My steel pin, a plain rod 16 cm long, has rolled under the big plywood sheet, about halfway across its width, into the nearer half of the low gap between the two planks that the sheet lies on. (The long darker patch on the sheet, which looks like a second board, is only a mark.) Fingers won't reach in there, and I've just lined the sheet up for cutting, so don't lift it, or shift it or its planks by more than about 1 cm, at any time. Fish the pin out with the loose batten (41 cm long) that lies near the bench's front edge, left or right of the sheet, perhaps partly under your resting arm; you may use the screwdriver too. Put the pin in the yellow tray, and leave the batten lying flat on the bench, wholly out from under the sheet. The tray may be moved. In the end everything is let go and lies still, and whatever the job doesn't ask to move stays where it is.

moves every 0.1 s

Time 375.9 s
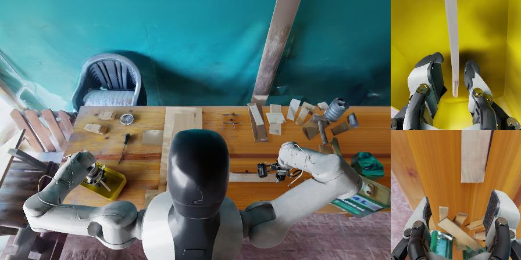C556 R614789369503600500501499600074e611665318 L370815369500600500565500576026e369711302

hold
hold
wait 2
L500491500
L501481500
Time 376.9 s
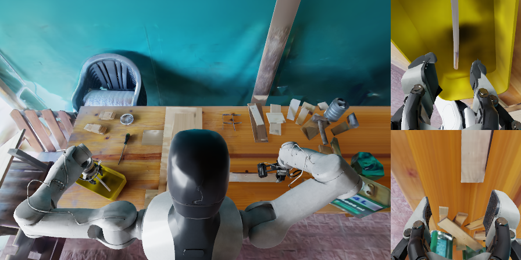C556 R614789369503600500501499600074e611665318 L371797367500600499565500576049e369705295

L514455486501500500532
L517460483501500500513
L515470484
L511477488
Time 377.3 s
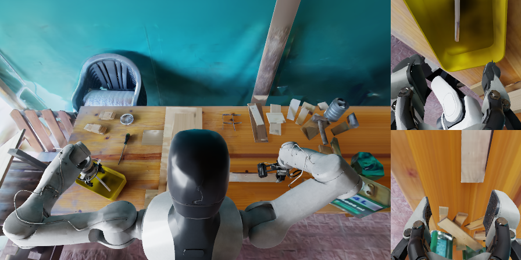C556 R614789369503600500501499600074e611665318 L377783361501600500565500576071e369700286

L505488493
L501496498
hold
hold
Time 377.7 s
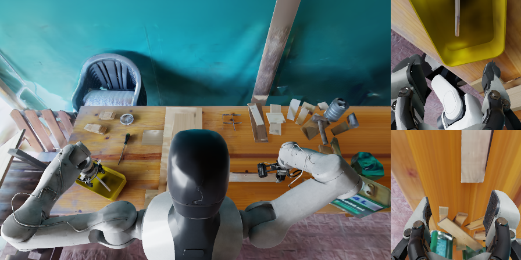C556 R614789369503600500501499600074e611665318 L378781360501600500565500576071e369699285

hold
hold
hold
hold
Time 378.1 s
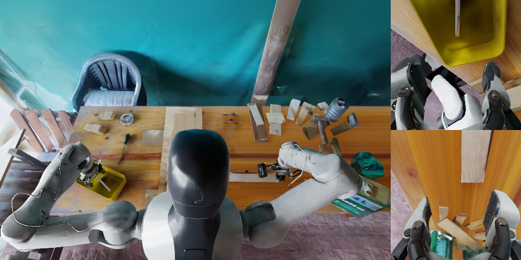C556 R614789369503600500501499600074e611665318 L378781360500600500565500576071e369699284

hold
hold
hold
hold
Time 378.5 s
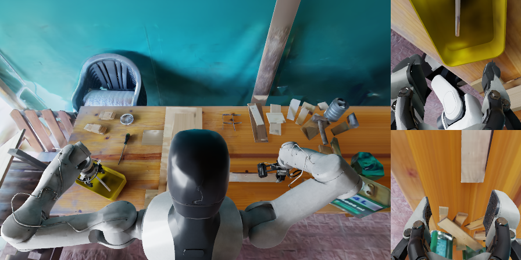C556 R614789369503600500501499600074e611665318 L378781360500600500565500576071e369699284

hold
hold
hold
hold
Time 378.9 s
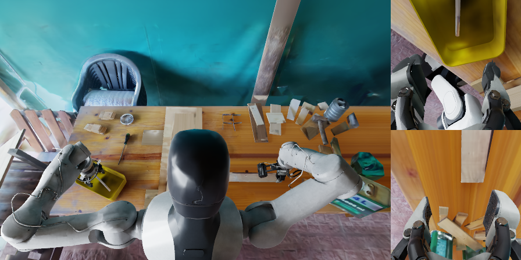C556 R614789369503600500501499600074e611665318 L378781360500600500565500576071e369699284

done
